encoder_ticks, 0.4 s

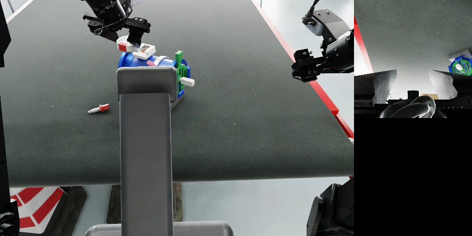R joints -23 69 55 -41 -24 -31, 314 -307 203, 62 16 -76, -26 96 -1, 60. L joints -18 115 107 -52 3 9, 475 88 205, 46 -21 -86, 46 89 3, 60. Camera -163 -18 507, 75 -2 -66, -3 -100 -1
1786,2835,2679,1583,1777,1698,60,1848,3356,3262,1461,2081,2151,60

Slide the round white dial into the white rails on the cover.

1786,2835,2679,1583,1777,1698,60,1845,3378,3264,1483,2109,2168,19
